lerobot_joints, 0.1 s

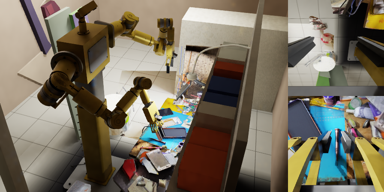R joints -41 86 47 -85 13 109 64, 489 -140 49, 41 -6 -91, -16 -99 0, 24. L joints 33 50 -64 -114 -76 136 -70, 359 487 148, 3 0 -100, 2 -100 0, 91. Camera 860 -1475 1290, -28 78 -56, 94 34 0
{"right_j1.pos": -41.0, "right_j2.pos": 86.4, "right_j3.pos": 46.9, "right_j4.pos": -84.9, "right_j5.pos": 12.5, "right_j6.pos": 109.5, "right_j7.pos": 63.7, "right_grip.pos": 26, "left_j1.pos": 32.8, "left_j2.pos": 49.5, "left_j3.pos": -63.6, "left_j4.pos": -114.2, "left_j5.pos": -76.4, "left_j6.pos": 136.0, "left_j7.pos": -69.8, "left_grip.pos": 100}

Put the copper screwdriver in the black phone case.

{"right_j1.pos": -43.0, "right_j2.pos": 86.0, "right_j3.pos": 46.1, "right_j4.pos": -84.0, "right_j5.pos": 11.7, "right_j6.pos": 107.1, "right_j7.pos": 64.1, "right_grip.pos": 28, "left_j1.pos": 32.8, "left_j2.pos": 49.5, "left_j3.pos": -63.6, "left_j4.pos": -114.2, "left_j5.pos": -76.4, "left_j6.pos": 136.0, "left_j7.pos": -69.8, "left_grip.pos": 100}
